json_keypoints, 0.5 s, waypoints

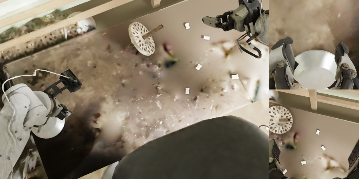R 452 -339 259, 77 24 -59, 27 -96 -4, 120. L 406 204 23, 7 -20 -98, -94 -33 -1, 69. Camera 193 21 981, 17 -7 -98, -37 -93 0
{"right": {"points": [359.3, -367.7, 330.5, 432.9, -271.7, 262.1, 470.5, -406.6, 256.9]}, "left": {"points": [396.5, 227.9, 140.2, 363.6, 189.5, 22.7, 447.5, 218.8, 23.2]}}

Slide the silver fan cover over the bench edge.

{"left": {"points": [394.4, 239.6, 138.5, 360.8, 203.6, 20.5, 444.5, 231.3, 21.1]}}
